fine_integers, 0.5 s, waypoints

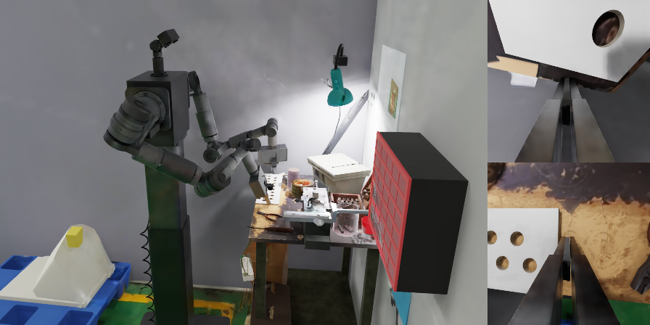R 446 89 20, 41 10 -91, 1 -99 -10, 0. L 447 493 15, 1 25 -97, -97 -22 -7, 0. Camera 516 -1714 871, -10 93 -34, 99 10 0
44602,8935,2020,-29691,125,-6361,0,44722,49308,1478,-22961,18151,2253,0

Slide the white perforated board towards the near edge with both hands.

44422,9450,1896,-29699,110,-6254,0,44757,48772,1480,-22922,18178,2234,0
